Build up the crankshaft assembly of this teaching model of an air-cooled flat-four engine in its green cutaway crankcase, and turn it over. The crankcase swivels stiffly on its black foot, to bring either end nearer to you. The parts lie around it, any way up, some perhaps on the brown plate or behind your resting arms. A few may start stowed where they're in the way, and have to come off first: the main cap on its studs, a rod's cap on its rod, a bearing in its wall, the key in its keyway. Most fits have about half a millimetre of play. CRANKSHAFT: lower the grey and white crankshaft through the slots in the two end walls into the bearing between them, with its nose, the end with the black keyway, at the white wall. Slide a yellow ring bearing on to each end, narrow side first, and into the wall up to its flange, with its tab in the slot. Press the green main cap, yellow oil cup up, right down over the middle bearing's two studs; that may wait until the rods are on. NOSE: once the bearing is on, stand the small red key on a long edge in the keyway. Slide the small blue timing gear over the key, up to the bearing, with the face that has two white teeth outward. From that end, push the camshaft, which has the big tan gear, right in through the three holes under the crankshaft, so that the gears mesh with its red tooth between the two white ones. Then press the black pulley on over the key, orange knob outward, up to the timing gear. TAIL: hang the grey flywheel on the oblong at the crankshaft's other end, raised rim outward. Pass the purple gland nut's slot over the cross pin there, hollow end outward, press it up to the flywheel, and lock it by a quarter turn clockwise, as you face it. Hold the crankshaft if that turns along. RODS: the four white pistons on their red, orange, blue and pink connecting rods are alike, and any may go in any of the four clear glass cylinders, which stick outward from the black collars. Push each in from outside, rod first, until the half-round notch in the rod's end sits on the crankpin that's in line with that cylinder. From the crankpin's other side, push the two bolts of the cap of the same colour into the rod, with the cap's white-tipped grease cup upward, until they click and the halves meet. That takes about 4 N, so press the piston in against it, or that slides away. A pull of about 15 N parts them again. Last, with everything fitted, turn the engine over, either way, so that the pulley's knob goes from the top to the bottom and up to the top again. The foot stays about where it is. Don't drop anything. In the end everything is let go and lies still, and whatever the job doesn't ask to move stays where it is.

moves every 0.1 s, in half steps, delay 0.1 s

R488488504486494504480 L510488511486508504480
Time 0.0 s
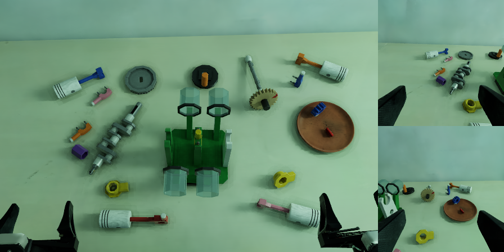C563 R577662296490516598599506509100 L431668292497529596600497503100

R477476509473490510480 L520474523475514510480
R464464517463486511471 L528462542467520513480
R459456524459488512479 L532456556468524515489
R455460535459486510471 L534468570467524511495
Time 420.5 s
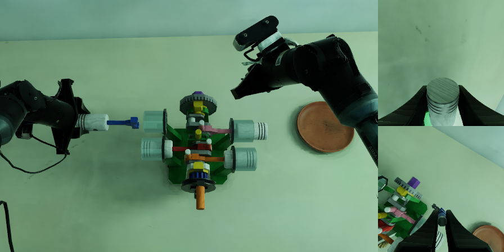C563 R532652354473585545582496557010 L440687345524593528501471596040

R425538470487480496490
R431540472487482496490
R440538474490484497490
R453530481492488497490
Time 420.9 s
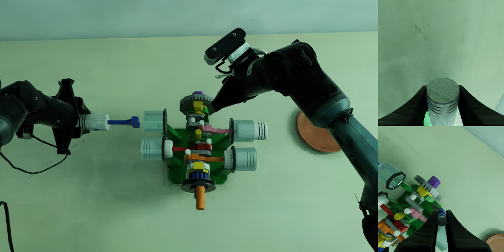C563 R520657349470588537575498566010 L440687345525593528500471596040

R465528485492490499490
R476528487494494499490
R482526488496494499490
R484524490
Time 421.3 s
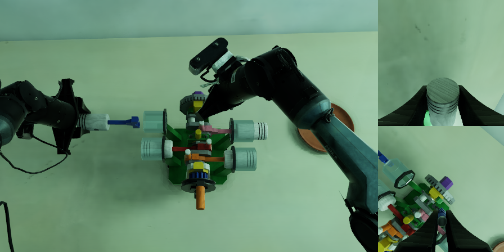C563 R514661347470589533572499569010 L440687345525593528500471596040

R487524492
R489524494496496501490
R491524493
R491524493
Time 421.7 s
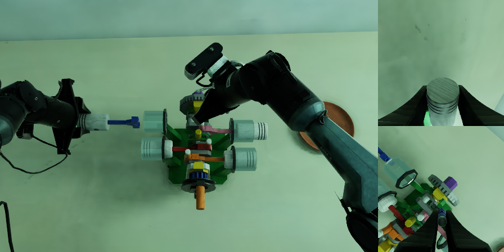C563 R512664347469590532571499570010 L440687345525593528500471596040

R491520493496496499490
R493514493
R495510495
R497506494
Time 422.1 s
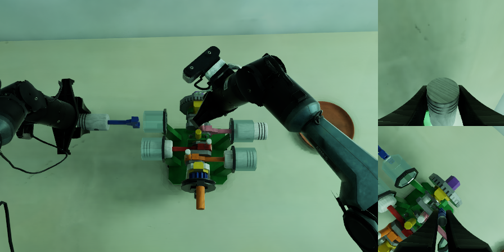C563 R512666346470590531571499571010 L440687345525593528500471596040

R497504494
R497504494
R497504496
R499504496
R499502496
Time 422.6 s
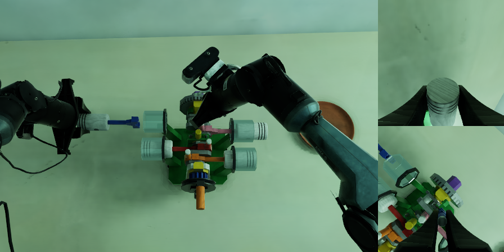C563 R511667346469590531570500571010 L440687345525593528500471596040

hold
hold
hold
hold
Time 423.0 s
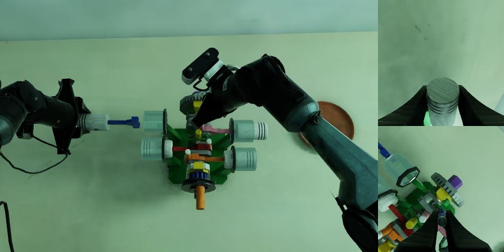C563 R511667346469590530570500571010 L440687345525593528500471596040

hold
L502498502
L506496501
L512496502
L514496502
L512496502
L512496502
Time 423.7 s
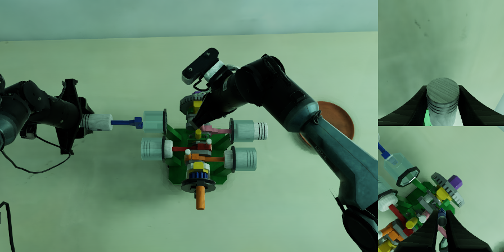C563 R511667346469590530570500571010 L442687345525593528501471596040

L513496504
L513498504
L512498502
L512498502
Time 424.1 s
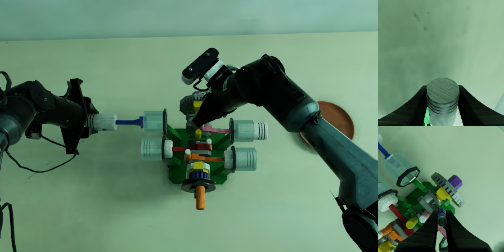C563 R511667346469590530570500571010 L445686345526593528500471596040

L508498503
L508500503
L508502503
L510504503
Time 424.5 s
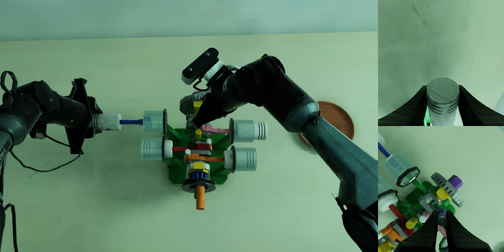C563 R511667346469590530570500571010 L447686345526593528500471596040

L512504502
L512506502
L510508501
L510508499498502500490
